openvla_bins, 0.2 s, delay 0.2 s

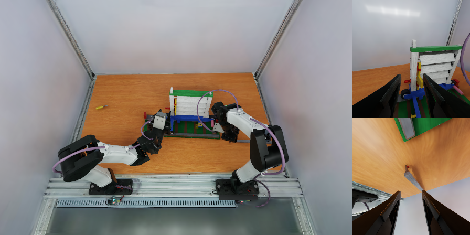R 303 102 947, 47 47 75, 37 -87 32, 42. L -54 -20 852, 27 -84 47, 96 24 -12, 43. Camera 944, 0 -52 -85

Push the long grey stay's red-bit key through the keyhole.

126 130 132 120 122 113 112 128 128 128 128 128 128 120
